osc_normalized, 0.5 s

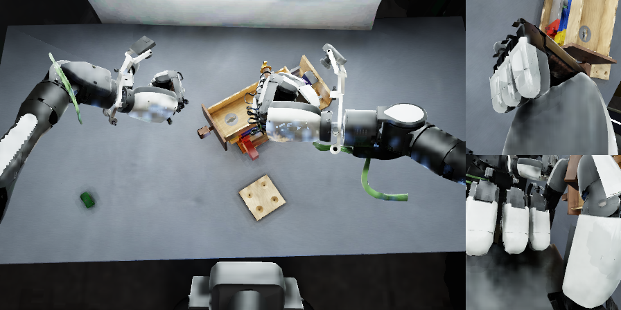R 491 -51 228, 66 28 -70, 28 -95 -12, 11, tips 38 90 67, 40 54 73, 25 72 4, 39 72 -9, 55 69 -26. L 577 186 95, 60 16 -78, -39 -80 -46, 89, tips 21 -129 73, 28 -15 77, 17 -69 6, 32 -69 -7, 46 -70 -20. Camera 155 8 867, 29 2 -96, 0 -100 -2

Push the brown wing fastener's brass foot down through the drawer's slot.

[0.218, 0.013, -0.016, 0.184, 0.343, -0.379, 1.00, 0.000, 0.000, 0.000, 0.000, 0.000, 0.000, 0.000, 0.000, 0.000, 0.000, 0.000, 0.000, 0.000, 0.000, 0.000, 0.004, 0.010, 0.001, 0.005, 0.005, -0.006, -0.95, 0.000, 0.000, 0.000, 0.000, 0.000, 0.000, 0.000, 0.000, 0.000, 0.000, 0.000, 0.000, 0.000, 0.000, 0.000]
